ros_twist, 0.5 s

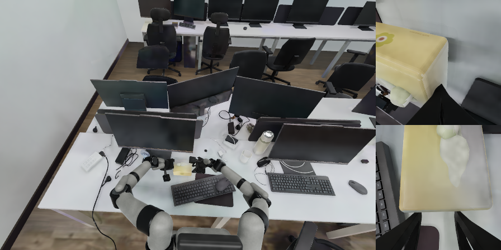R 482 30 64, 0 62 -78, 100 -2 -1, 43. L 492 173 69, 32 -44 -84, 2 89 -46, 0. Camera -50 76 1176, 64 1 -77, 5 -100 3

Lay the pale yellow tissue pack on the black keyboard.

right_twist: {linear: {x: -0.014, y: 0.000, z: 0.009}, angular: {x: 0.00, y: 0.00, z: 0.00}}
right_gripper: {position: 0.042}
left_twist: {linear: {x: -0.014, y: 0.000, z: 0.009}, angular: {x: 0.00, y: 0.00, z: 0.00}}
left_gripper: {position: 0.000}
